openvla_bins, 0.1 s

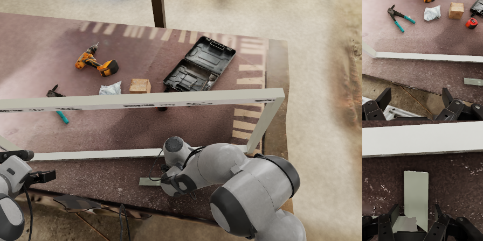R -20 261 1198, 2 50 87, 100 1 -3, 67. L -476 181 827, -1 2 100, 100 -8 1, 88. Camera 1193, -2 -49 -87

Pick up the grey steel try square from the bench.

128 129 129 128 128 128 193 128 128 128 128 128 128 255
